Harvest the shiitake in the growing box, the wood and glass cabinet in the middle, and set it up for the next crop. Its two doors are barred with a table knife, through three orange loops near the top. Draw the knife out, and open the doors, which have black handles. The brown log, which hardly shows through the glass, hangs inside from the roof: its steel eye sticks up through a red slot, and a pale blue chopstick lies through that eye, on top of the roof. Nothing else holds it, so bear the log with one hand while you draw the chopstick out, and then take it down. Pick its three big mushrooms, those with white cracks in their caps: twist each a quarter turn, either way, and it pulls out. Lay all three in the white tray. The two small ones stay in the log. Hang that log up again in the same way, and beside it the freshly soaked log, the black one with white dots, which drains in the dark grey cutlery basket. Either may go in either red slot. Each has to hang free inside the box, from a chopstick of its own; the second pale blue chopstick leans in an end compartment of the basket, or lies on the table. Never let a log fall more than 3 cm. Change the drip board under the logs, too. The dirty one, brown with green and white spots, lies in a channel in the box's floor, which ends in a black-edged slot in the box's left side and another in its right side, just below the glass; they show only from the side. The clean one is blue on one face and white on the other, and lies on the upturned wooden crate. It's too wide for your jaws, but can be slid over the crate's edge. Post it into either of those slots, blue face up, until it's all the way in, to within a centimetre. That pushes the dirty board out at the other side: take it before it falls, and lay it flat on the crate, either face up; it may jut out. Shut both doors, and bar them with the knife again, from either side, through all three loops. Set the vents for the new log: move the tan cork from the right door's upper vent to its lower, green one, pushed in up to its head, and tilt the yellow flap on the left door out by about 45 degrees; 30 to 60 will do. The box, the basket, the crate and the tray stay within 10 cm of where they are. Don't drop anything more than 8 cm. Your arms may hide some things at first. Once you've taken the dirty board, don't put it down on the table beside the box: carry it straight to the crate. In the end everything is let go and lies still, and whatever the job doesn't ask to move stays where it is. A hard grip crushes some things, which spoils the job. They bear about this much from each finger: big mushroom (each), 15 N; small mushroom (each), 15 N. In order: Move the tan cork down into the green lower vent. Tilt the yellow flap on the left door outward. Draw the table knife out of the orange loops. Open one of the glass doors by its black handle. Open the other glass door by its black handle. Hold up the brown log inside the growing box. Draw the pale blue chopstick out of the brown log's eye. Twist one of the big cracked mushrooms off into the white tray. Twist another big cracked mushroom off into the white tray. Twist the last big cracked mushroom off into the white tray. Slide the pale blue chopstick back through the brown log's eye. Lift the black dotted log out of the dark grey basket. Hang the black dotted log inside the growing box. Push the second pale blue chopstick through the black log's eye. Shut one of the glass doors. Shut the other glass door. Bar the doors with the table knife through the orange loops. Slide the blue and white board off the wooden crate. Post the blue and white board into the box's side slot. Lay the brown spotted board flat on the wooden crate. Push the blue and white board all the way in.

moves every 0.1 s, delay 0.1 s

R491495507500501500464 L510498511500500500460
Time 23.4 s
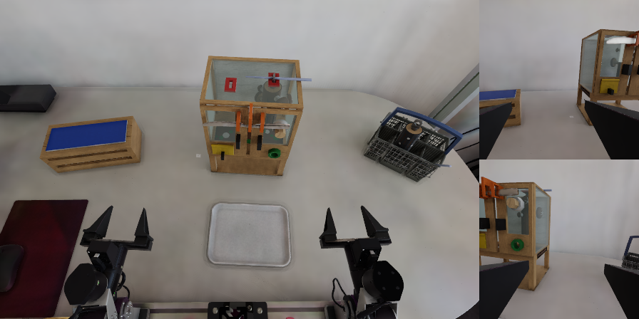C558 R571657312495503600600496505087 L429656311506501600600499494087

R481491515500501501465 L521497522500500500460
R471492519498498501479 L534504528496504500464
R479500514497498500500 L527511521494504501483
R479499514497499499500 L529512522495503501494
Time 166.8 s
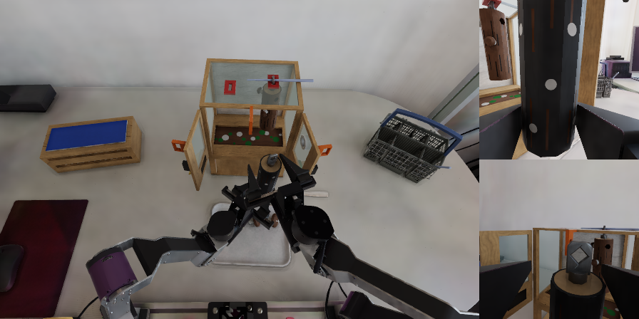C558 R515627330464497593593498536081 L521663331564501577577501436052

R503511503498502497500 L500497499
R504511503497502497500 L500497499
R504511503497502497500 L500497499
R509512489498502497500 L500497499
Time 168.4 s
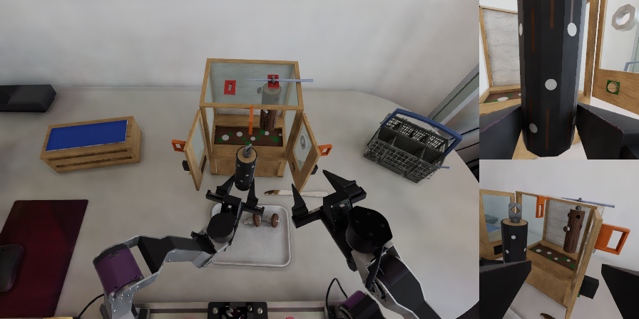C558 R543633322469526591591482537081 L505666340529501596596502471052

R541515510489505488500 L491506507499490501490
R542518510488504487500 L491506506499489501490
R541518510487505488500 L493506505499490501490
R540518510487505489500 L496505504499491501490
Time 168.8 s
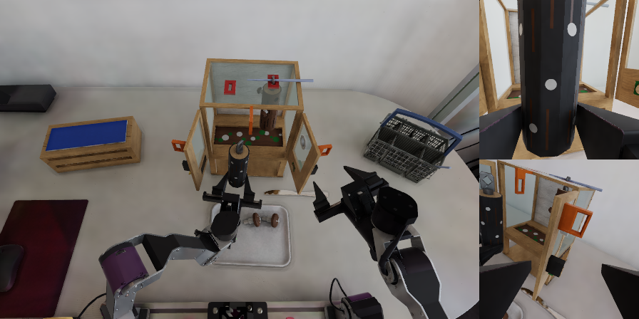C558 R557636325476540588588471537081 L500667343514501599599502486052

R541518510487504489500 L496506503499490501490
R540519509487504490500 L496505503500490501490
R540519508487505490500 L497505503499490501490
R541519508486504489500 L497505503499489501490
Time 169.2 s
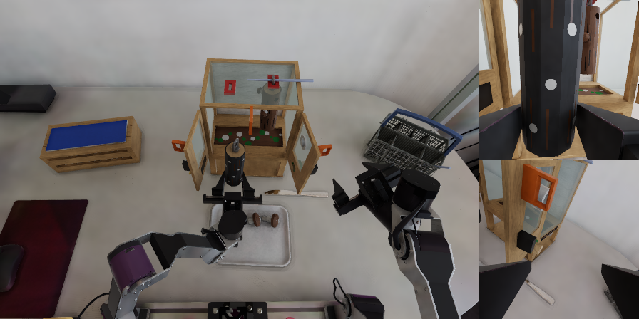C558 R571639329485553584584462539081 L497667344499501600600503501052

R539518507487504490500 L499504502499490501490
R539518507487504491500 L499505502499491501490
R540519507486503490500 L498505502499490501490
R539518506486504491500 L497505502499490501490
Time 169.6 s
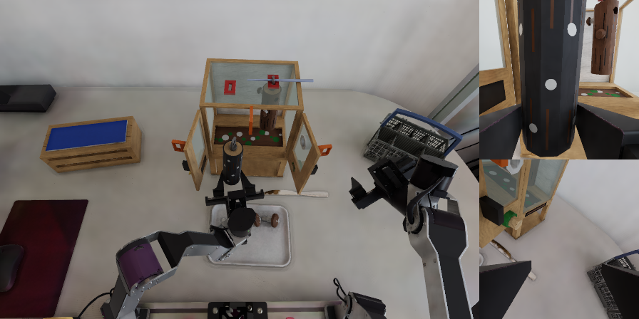C558 R584642333496564577579454542081 L494668345483501599599503517052

R539519506486504491500 L498505502499490501490
R541519505486504490500 L498505503499489501490
R540519505487504491500 L499505503499490501490
R539518504487503491500 L499505507499491501490
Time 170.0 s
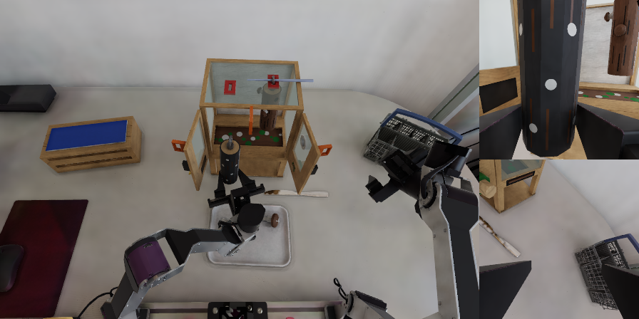C558 R598644336508573568573449546081 L492668346468501595595503532052

R540519504486503490500 L498505512499490502490
R539519503487504491500 L497505514499490502490
R539519503487503491500 L497505524499492501490
R540519503486503491500 L499505532499495501490
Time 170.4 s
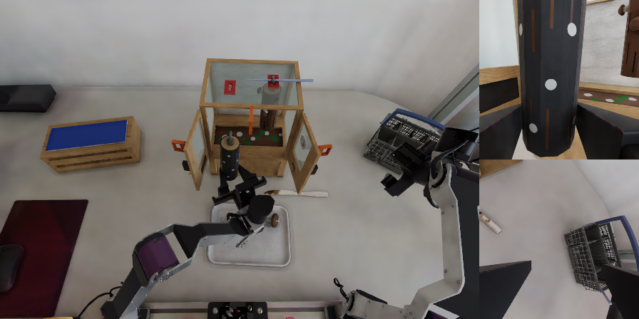C558 R612647340521578559566444550081 L492669350457501590590504543052

R538519503486504491500 L499504534500497501490
R538519502486503491500 L499505534
R539519502486503491500 L500505535
R539519502487503492500 L500505534
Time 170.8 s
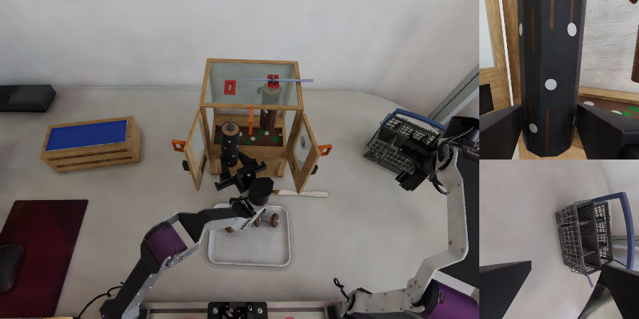C558 R625650343534581548559442556081 L492669363454501589589503546052

R538519502487503492500 L500504528
R540519501486503491500 L500504522
R538519501487503491500 L500504518
R537520501487503491500 L499504517
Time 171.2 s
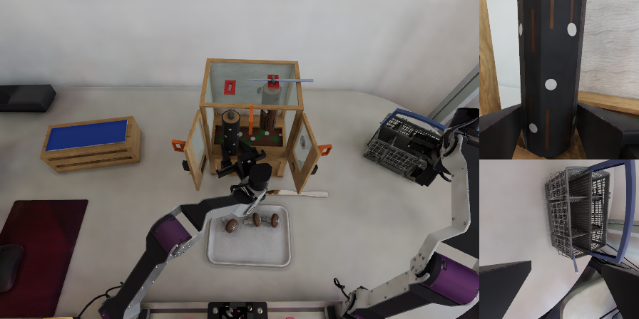C558 R639653346547580537552441562081 L492669373453501588588502547052

R535519501487502492500 L499504516
R531518500489502494500 L499504514
R527516498490503495500 L499504511
R517513495493502498500 L499503506
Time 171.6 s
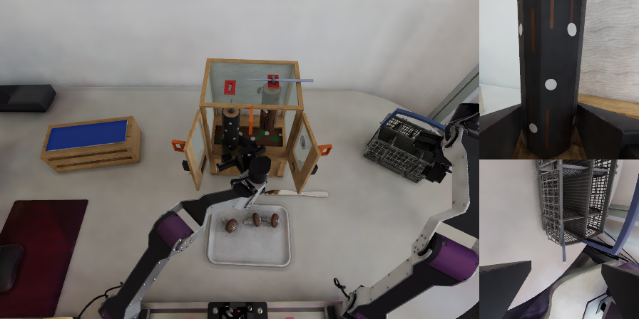C558 R651655349557577528546442567081 L492669378453501588588502547052

R512516495495501500500 L499503506
R512518495495501500500 L499503508
R512519495495502500500 L499503509
R510520494494502501500 L498503508
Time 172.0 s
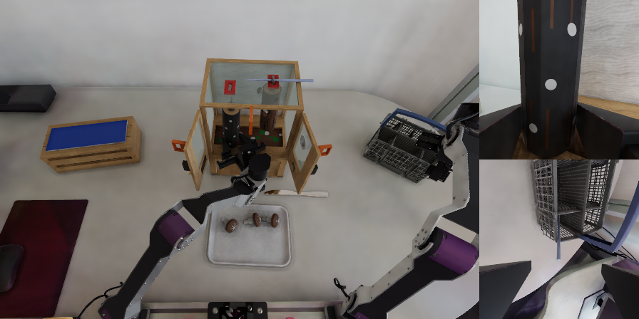C558 R654657351559576527545441568081 L492669380453501588588502547052

R510517493494501500500 L499503506
R510516493495501500500 L499503506
R510516493495502500500 L499503506
R509517493495502501500 L498503506
